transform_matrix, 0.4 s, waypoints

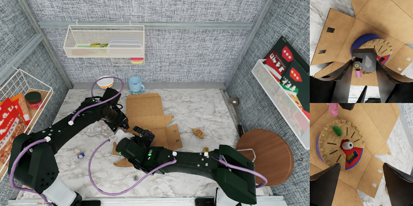R 273 29 145, 86 20 -47, 49 -55 68, 76. L 345 131 136, 37 -12 -92, 58 -75 34, 40. Camera -76 -17 806, 65 -2 -76, -2 -100 1
right matrix: 0.125 0.495 0.860 0.273 0.814 -0.547 0.196 0.029 0.567 0.676 -0.471 0.145; gripper: 0.076
left matrix: 0.727 0.576 0.374 0.345 0.655 -0.746 -0.125 0.131 0.207 0.336 -0.919 0.136; gripper: 0.040

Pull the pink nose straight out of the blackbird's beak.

right matrix: -0.099 0.308 0.946 0.271 0.882 -0.412 0.226 0.042 0.460 0.857 -0.231 0.170
left matrix: 0.836 0.299 0.459 0.362 0.477 -0.811 -0.340 0.084 0.270 0.503 -0.821 0.188; gripper: 0.000
